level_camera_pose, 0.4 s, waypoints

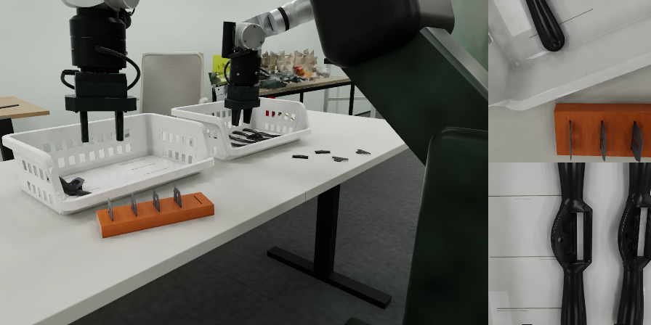R -7 218 1116, -7 99 7, 69 0 72, 37. L -252 152 661, -5 100 -5, 90 7 43, 46. Camera 307, 0 30 95, 100 0 0
R498555529493599507569500572037 L437538415495600495590507543046

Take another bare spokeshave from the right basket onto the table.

R498561529492599507569500572038
